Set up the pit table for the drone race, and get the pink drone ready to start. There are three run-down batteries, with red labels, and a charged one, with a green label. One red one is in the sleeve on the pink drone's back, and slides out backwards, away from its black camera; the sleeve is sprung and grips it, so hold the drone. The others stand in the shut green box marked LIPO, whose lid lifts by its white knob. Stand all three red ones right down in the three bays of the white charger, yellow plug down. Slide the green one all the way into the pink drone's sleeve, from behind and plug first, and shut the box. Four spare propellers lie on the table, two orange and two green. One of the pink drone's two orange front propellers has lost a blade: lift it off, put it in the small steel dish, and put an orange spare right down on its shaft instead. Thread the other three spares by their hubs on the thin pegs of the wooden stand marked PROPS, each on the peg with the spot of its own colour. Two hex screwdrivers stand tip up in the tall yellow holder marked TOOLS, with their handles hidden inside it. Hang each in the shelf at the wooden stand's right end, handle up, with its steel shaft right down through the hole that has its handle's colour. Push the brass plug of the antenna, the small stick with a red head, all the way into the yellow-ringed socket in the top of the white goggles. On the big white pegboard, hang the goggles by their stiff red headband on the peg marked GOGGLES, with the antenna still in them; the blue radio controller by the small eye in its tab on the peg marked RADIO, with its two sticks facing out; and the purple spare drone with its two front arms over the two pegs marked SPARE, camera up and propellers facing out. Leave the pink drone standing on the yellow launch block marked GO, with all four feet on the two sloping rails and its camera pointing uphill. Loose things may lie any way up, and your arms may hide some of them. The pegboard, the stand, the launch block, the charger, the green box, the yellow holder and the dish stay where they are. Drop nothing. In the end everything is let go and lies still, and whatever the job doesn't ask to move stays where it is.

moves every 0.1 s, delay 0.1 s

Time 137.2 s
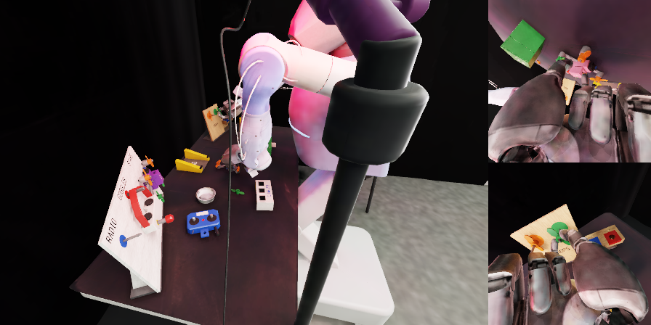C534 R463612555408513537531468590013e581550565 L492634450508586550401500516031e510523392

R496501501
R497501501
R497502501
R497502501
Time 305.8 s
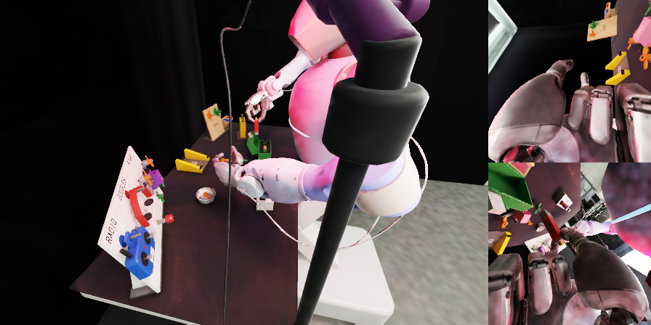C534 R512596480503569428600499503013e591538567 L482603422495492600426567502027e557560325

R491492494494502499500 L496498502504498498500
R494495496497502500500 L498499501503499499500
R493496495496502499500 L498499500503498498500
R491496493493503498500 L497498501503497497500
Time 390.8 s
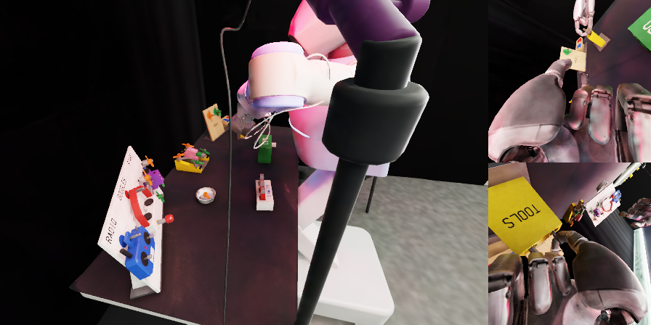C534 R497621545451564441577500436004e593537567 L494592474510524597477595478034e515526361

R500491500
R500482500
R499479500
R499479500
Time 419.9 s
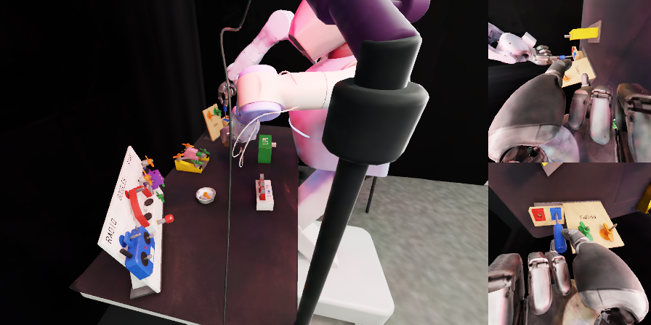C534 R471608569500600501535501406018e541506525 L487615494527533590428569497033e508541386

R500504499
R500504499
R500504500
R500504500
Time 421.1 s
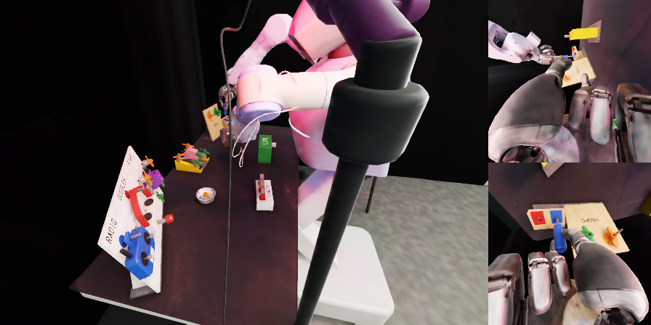C534 R471613569500600501535501406018e539509524 L487615494527533590428569497033e508541386

R500504499
R499504499
R499504500
R500504500
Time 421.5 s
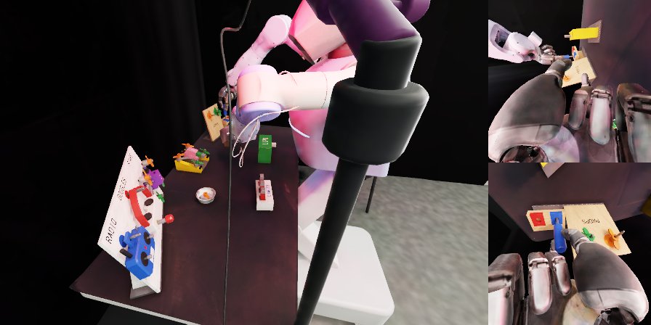C534 R471615569500600501535501406018e538510524 L487615494527533590428569497033e508541386

R500504499
R499504499
R499504499
R500503500
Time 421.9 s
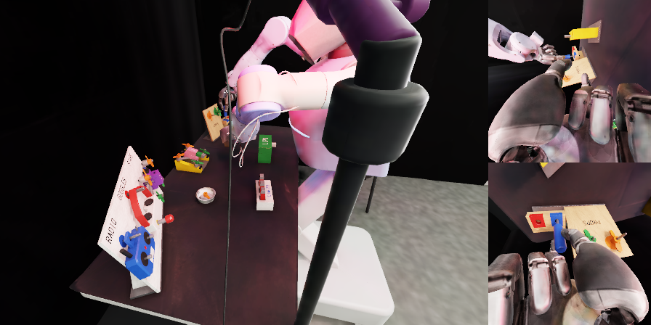C534 R471616568500600501535501406018e538511525 L487615494527533590428569497033e508541386

R500503500
R499504499
R499504499
R500504500
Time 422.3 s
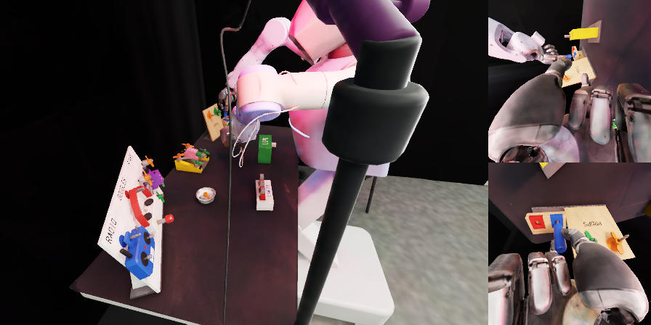C534 R471618568500600501535501406018e537512525 L487615494527533590428569497033e508541386

R500504500
R499504499
R499504499
R500503500
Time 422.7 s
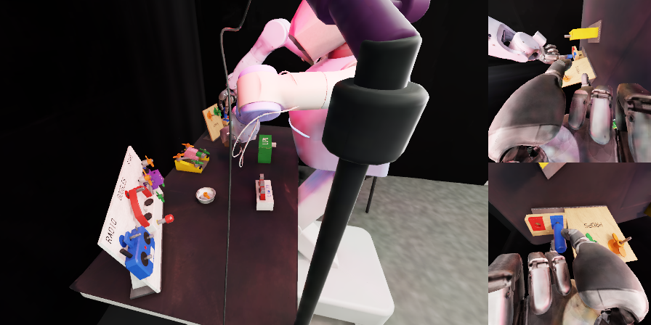C534 R471620568500600501535501406018e537513525 L487615494527533590428569497033e508541386

R500503500
R499504499
R499504499
R499504500
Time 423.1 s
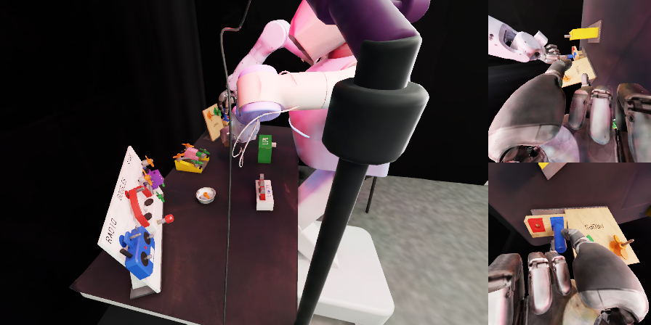C534 R471621568500600501535501406018e537514525 L487615494527533590428569497033e508541386

R500504499
R500503499
R499503499
R499502500
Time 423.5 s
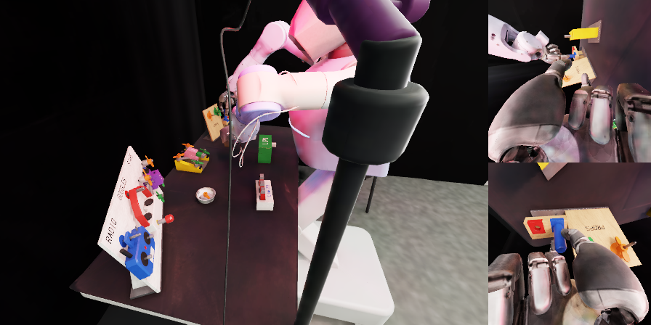C534 R471622568500600501535501406018e536515525 L487615494527533590428569497033e508541386

hold
hold
hold
R500500499501500500514
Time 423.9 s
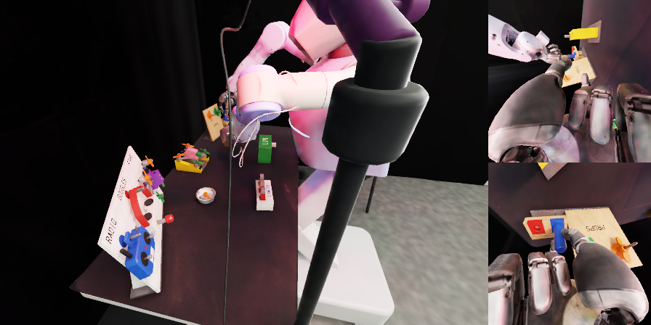C534 R471623568500600501535501406018e536515525 L487615494527533590428569497033e508541386

R500500499501500500507
R500500500501500500513
R500500500501500500511
R500500500500500500506
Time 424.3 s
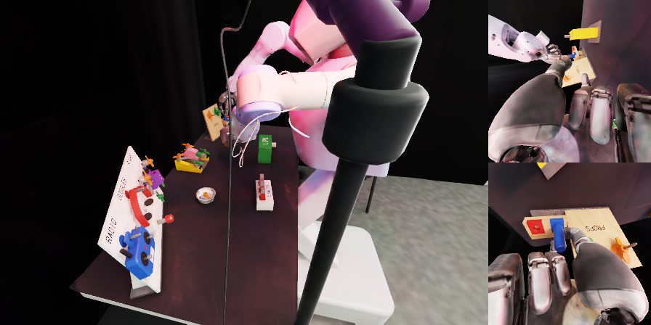C534 R471622568500600502535502406032e536515525 L487615494527533590428569497033e508540386

hold
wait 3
R500494500 L502500498
R500488500 L503500497
R500486500 L502500496
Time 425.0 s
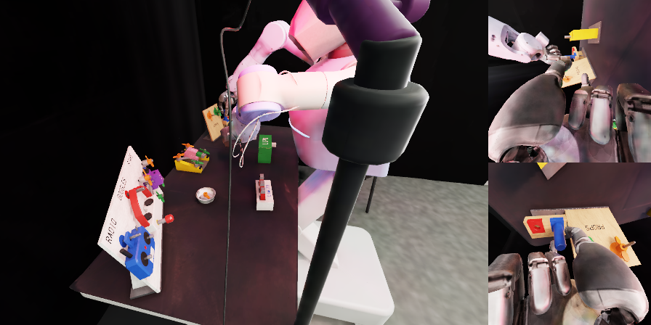C534 R471620568500600501535501406032e537514525 L488615493528533590428569497033e508540386

R501486500 L502500496
R501490500 L501500497
R505493501498500501500 L501500498
R509492502496500502500 L502500497
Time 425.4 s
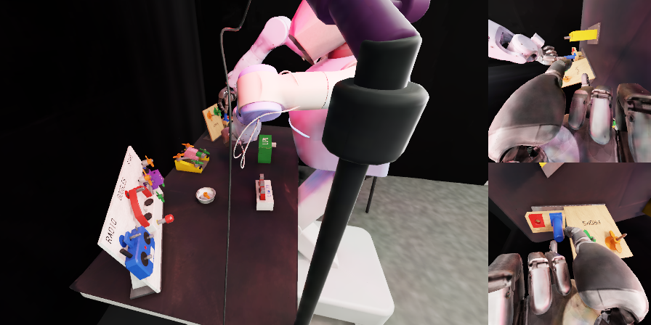C534 R472616568499600500535500406032e539510525 L488615492528533590428569497033e509540385

R510490504496499502500 L502500497
R510490504496499503500 L502500497
R510491503495500503500 L502500497
R506494502497500502500 L501500498
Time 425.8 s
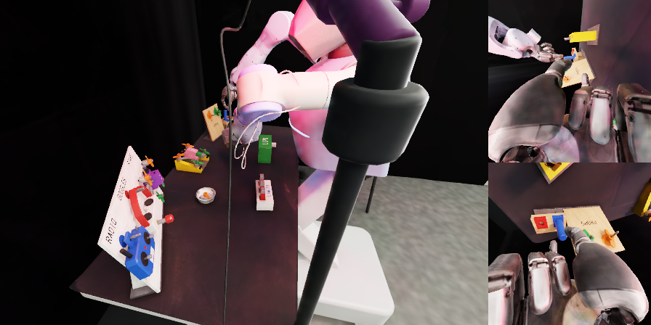C534 R476612569495600493536495407032e543505528 L490615491528533590428569497033e509540384

R508496502496499502500 L502500498
R512495502494498504500 L503500497
R513495502494499504500 L502500496
R512494502494499505500 L502500496
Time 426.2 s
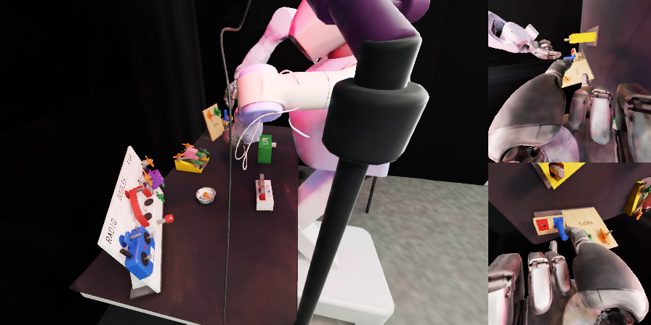C534 R481609570490598484538489408032e549502533 L491615490528533590428569497033e509540383

R509496502496499504500 L502500497
R509497500495499506500 L502500496
R511497497493498509500 L503500495
R512498497493499508500 L504500495
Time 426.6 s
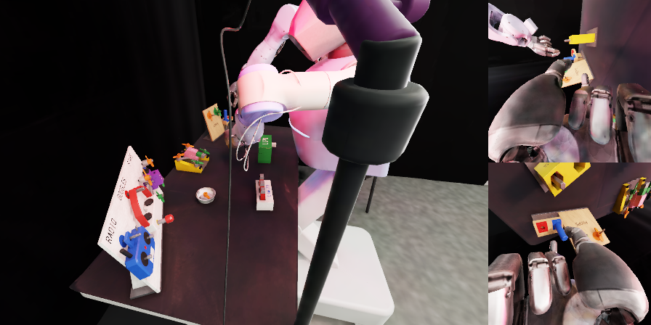C534 R485608570482596477541486410032e555500538 L492615488528533590428569497033e509539381

R511498495493498509496 L504500494
R511498494493497512500 L504500494
R509500496495499509500 L503500495
R509500495494499509500 L504500495
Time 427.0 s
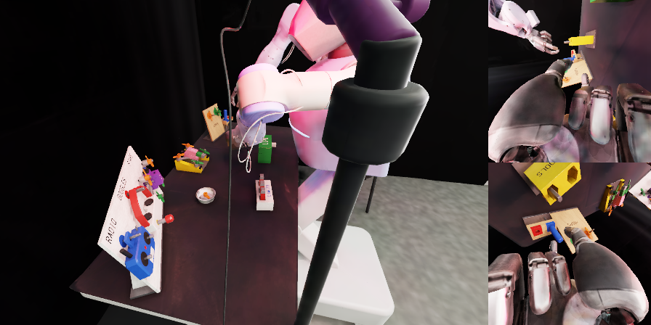C534 R490608567468589466547483413030e563501545 L494615486528533590428569497033e509539379

R510500493493498512500 L505500494
R508501496495499509500e508505509 L503500495
R507501496496499508500e507506508 L503500495
R508501494495498510500 L504500495
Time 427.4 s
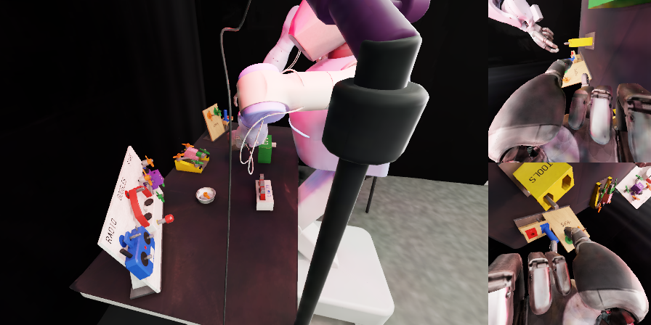C534 R493608565459581459551483415030e568504550 L496615484528533590428569497033e509538378

R508502495495499510500 L503500495
R507503496497499509500 L503500496
R506503496497499509500 L503500496
R506503497497499509500e524519518 L503500496
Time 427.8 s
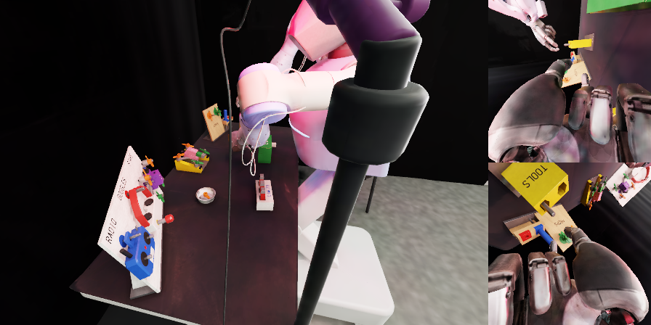C534 R496609563448572453555485418030e575509556 L497615482528533590428569497033e510538376

R505503498498499507500e524518516 L502500496
R504503499498501507500 L502500497
R503503499499501507500 L502500497
R503504498500500506500 L502500497
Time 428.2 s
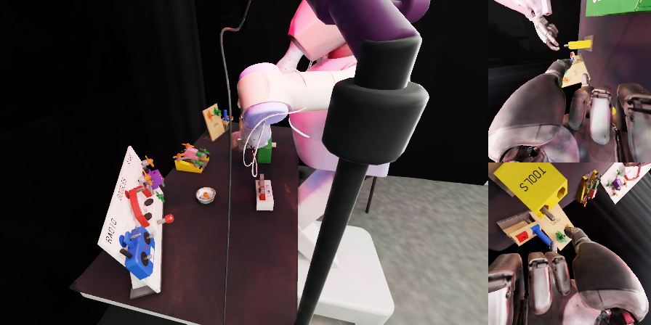C534 R498610562441564451556489418030e582516561 L498615481528533590428569497033e510538375

R503504499500500505500e518518509 L502500497
R503503499499500505500e521518510 L502500498
R502502500499500505500 L501500498
R501502500500500503500
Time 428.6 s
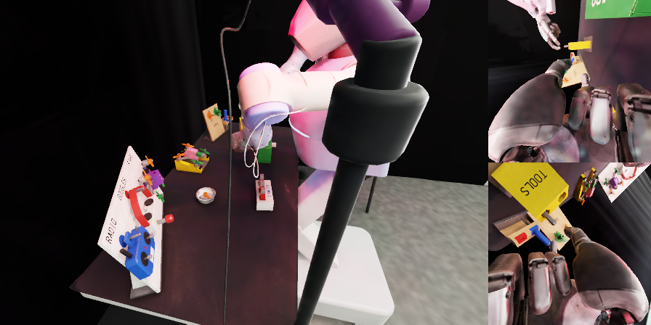C534 R499612561437560450557493418030e588522565 L499615480528533590428569497033e510538374

R502502500500501503500 L501500498
R502502499500500504500e514515505 L502500498
R502503499500500504500e516517505 L501500498
R502503500499501505500 L501500498
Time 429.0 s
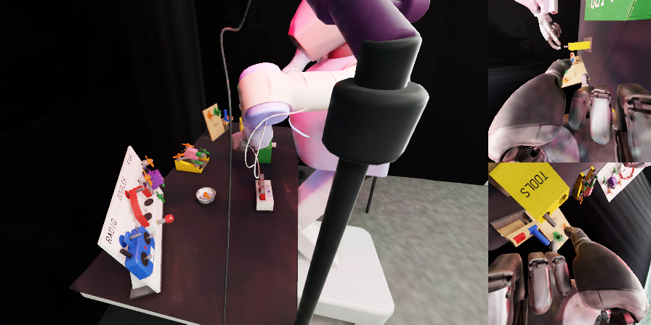C534 R500613561434556450558495418030e592527566 L500615479528533590428569497033e510538374

R502503500500500505500 L501500498
R502503500500500504500 L501500498
R502503500500501504500 L501500498
R502503499500501504500 L501500498
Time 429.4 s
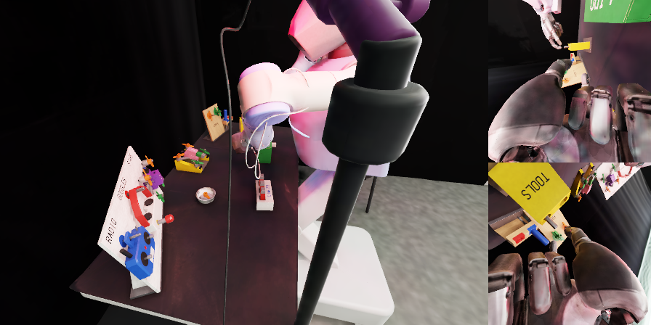C534 R501614560430551450557499418030e595532567 L500615479528533590428569497034e510538373

R502502500500500503500 L501500498
hold
Re505504500
Re504503500
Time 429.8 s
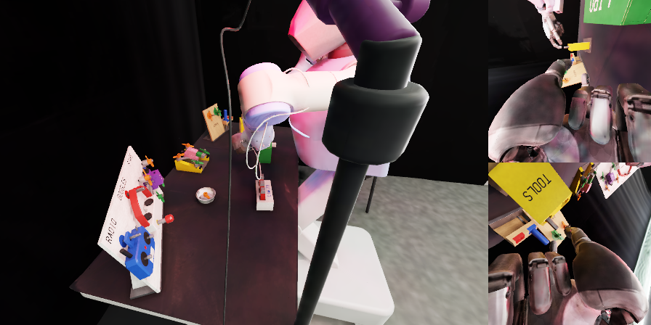C534 R501614560429550450557500418030e597535567 L501615478528533590428569497034e510538373

hold
hold
hold
hold
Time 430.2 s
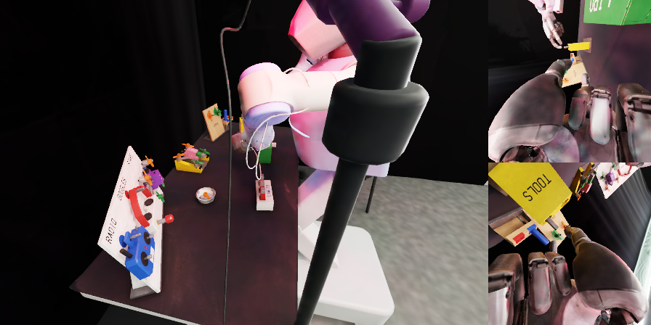C534 R501614560429550450557500418030e598535567 L501615478528533590428569497034e510538373

hold
hold
R498505497503498496500
R495509495507497492500
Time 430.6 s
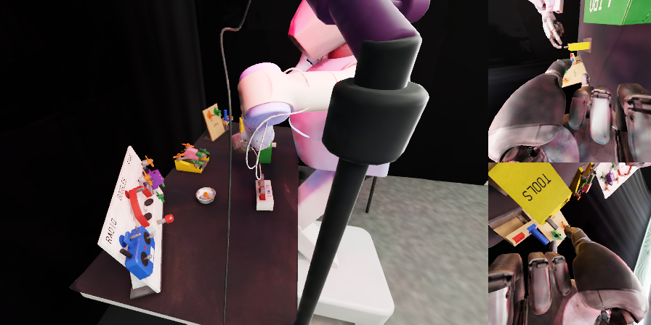C534 R501615560431552451558500419030e597535567 L501615478528533590428569497034e510538373

R494509495507497492500
R495509496505498494500
R495509496503499497500e503510501
R495509496e508517502
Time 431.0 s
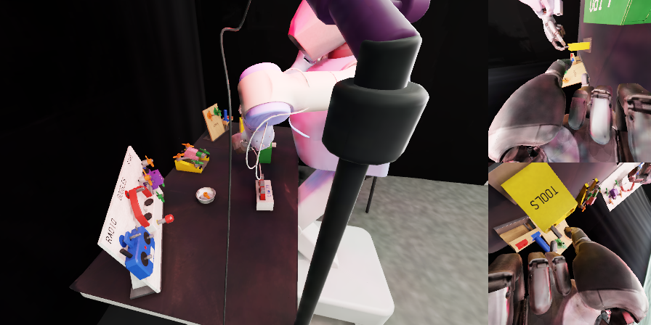C534 R498620558437562453561502421030e594534567 L501615478528533590428569497034e510538373

R498507498
R499504499
R499501500500500500485
R499500500500500500485
